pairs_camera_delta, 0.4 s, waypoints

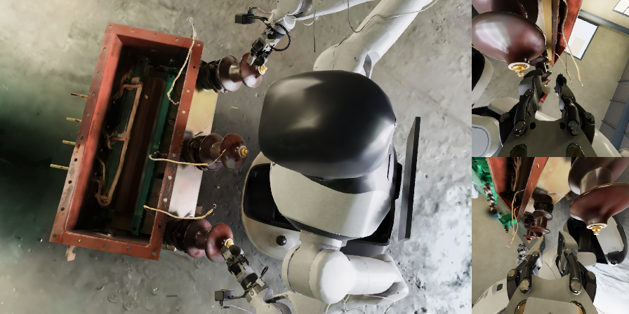R 54 -319 1241, -51 55 66, 59 -33 74, 24. L -28 296 1175, -57 -64 52, -48 -25 -84, 23. Camera 2134, 0 -17 -99

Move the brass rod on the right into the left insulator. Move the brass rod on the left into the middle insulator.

R: position x=+75 y=-5 z=+87 rotation rx=-18.0 ry=+4.1 rz=+14.9 grip=-2 | L: position x=+40 y=+7 z=+44 rotation rx=+11.1 ry=+13.2 rz=-9.0 grip=-1
